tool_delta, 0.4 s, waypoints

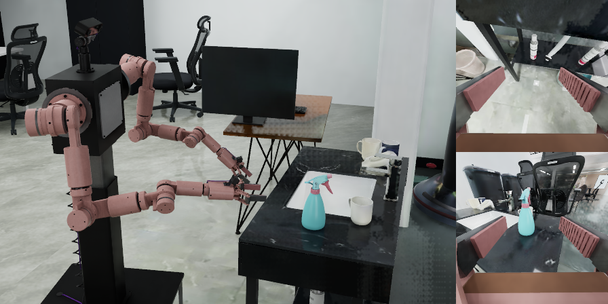R 119 749 1653, 98 13 15, 15 0 -99, 81. L 104 994 2342, 73 68 -11, -15 0 -99, 81. Base. Camera 902, 0 34 94, 100 0 0

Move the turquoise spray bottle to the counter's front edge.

R500500500500500500499 L500500500500500500500 B520501521
